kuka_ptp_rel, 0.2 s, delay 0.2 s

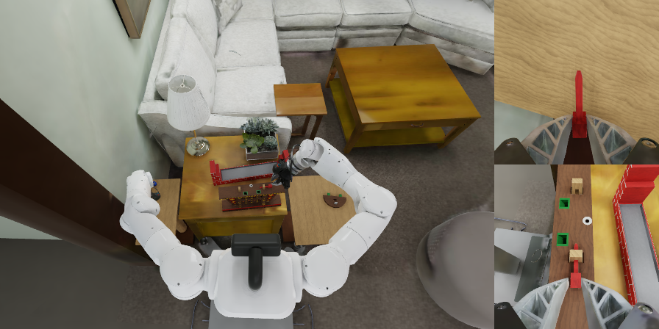R joints -3 -41 -8 -83 35 14 65, 450 -113 258, -5 50 -86, 99 10 0, 20. L joints 15 -44 50 -35 -40 10 -51, 383 575 46, -12 23 -97, -90 -44 1, 12. Camera -98 8 1389, 50 1 -87, 0 -100 -1

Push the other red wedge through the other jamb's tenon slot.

R: GRIP(19.2)
L: PTP_REL {A1 -0.08, A2 0.02, A3 0.03, A4 -0.01, A5 -0.01, A6 -0.02, A7 -0.03}
L: GRIP(0.0)
